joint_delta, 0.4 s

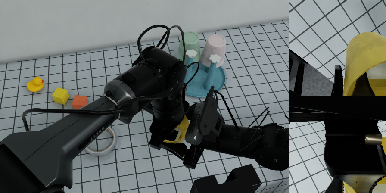R joints 52 73 -21 7 -24 -14, 223 -37 179, 60 69 -40, 78 -61 13, 72. L joints -56 102 -89 -1 69 -105, 222 -40 184, 9 -18 -98, 75 -64 18, 38. Camera -75 100 730, 58 -16 -80, -26 -97 0

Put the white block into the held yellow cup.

R500500500500500500493 L506438507497501507501
